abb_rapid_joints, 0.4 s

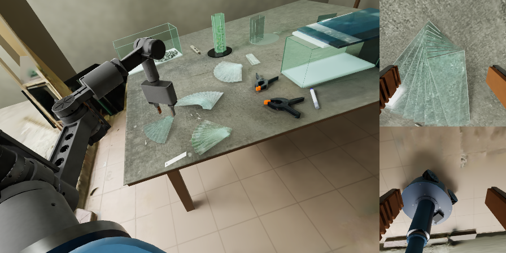R joints 67 10 -113 -57 -130 -93, 272 -486 269, -1 0 -100, -67 -74 0, 68. L joints -22 39 -51 -90 95 -16, 521 610 61, 0 0 -100, 26 -96 0, 68. Base. Head 42 48. Camera 177 37 545, 46 58 -68, 64 -74 -20
T_ROB_R: MoveAbsJ [66.9,10.2,-112.8,-57.0,-130.0,-92.8], vmax, fine, tool0;
T_ROB_R: g_MoveTo 68.0;
T_ROB_L: MoveAbsJ [-22.0,39.0,-51.2,-90.2,94.9,-15.6], vmax, fine, tool0;
T_ROB_L: g_MoveTo 68.0;
Set_base [0.0,0.0,0.0];
Set_head [42.0,47.9];

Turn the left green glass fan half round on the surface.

T_ROB_L: MoveAbsJ [-21.8,39.1,-51.4,-89.9,94.6,-15.8], vmax, fine, tool0;
Set_base [-0.1,0.0,0.0];
Set_head [41.8,48.0];
